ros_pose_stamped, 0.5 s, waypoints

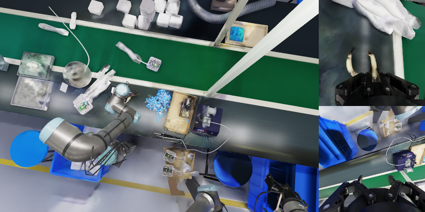R 374 -442 428, 48 1 -87, -1 100 1, 88. L 416 542 30, 8 16 -98, 93 33 13, 17. Camera 271 163 1338, 14 9 -99, 50 -87 0
right_pose: {position: {x: 0.3742, y: -0.4418, z: 0.4278}, orientation: {x: -0.003, y: 0.968, z: 0.004, w: 0.250}}
right_gripper: {position: 0.0876}
left_pose: {position: {x: 0.4156, y: 0.5416, z: 0.0298}, orientation: {x: -0.570, y: -0.817, z: -0.088, w: 0.012}}
left_gripper: {position: 0.0171}

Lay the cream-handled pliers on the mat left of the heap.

left_pose: {position: {x: 0.4157, y: 0.5416, z: 0.0224}, orientation: {x: -0.571, y: -0.816, z: -0.087, w: 0.013}}
left_gripper: {position: 0.0000}
